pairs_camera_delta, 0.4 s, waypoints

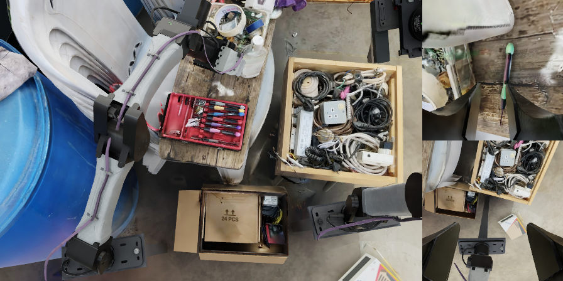R 342 -166 616, -1 -18 98, 99 -15 -2, 87. L 25 -232 942, 64 10 76, -36 92 18, 32. Camera 881, -6 -28 -96

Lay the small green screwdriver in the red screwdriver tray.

R: position x=+0 y=+0 z=+0 | L: position x=+0 y=+16 z=+34 rotation rx=-2.5 ry=-0.8 rz=+0.5 grip=-1
